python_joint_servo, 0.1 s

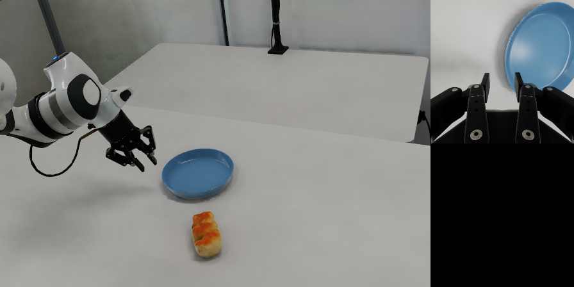R joints 13 14 0 -115 -29 136 -6, 636 78 85, 24 -28 -93, 57 -73 37, 36. Camera -12 -619 736, 67 49 -55, 51 -85 -13
arm.servo_j([0.220, 0.242, -0.005, -1.998, -0.507, 2.376, -0.098])
arm.gripper.move(0.036)

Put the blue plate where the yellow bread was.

arm.servo_j([0.238, 0.306, -0.015, -1.940, -0.555, 2.355, -0.047])
